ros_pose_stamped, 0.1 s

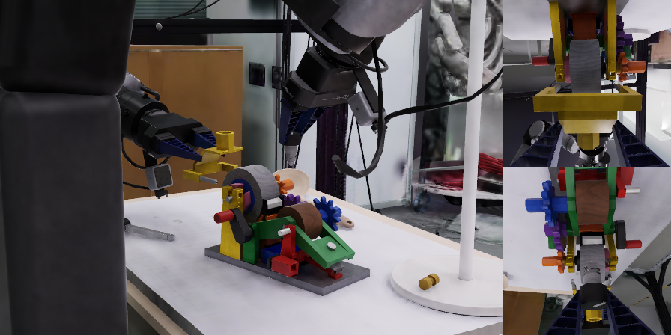R 296 -1 204, -13 47 -87, -96 -28 -1, 26. L 244 169 154, 28 -92 -27, 96 28 3, 50. Camera -261 -909 385, 47 86 -21, 88 -48 0
right_pose: {position: {x: 0.2963, y: -0.0008, z: 0.2043}, orientation: {x: -0.776, y: 0.579, z: 0.199, w: 0.154}}
right_gripper: {position: 0.0256}
left_pose: {position: {x: 0.2440, y: 0.1693, z: 0.1539}, orientation: {x: 0.484, y: 0.633, z: -0.353, w: 0.490}}
left_gripper: {position: 0.0498}

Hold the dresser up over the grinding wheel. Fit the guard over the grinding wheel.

right_pose: {position: {x: 0.2965, y: -0.0008, z: 0.2043}, orientation: {x: -0.775, y: 0.580, z: 0.200, w: 0.153}}
right_gripper: {position: 0.0000}
left_pose: {position: {x: 0.2441, y: 0.1656, z: 0.1518}, orientation: {x: 0.481, y: 0.635, z: -0.357, w: 0.488}}
left_gripper: {position: 0.0085}
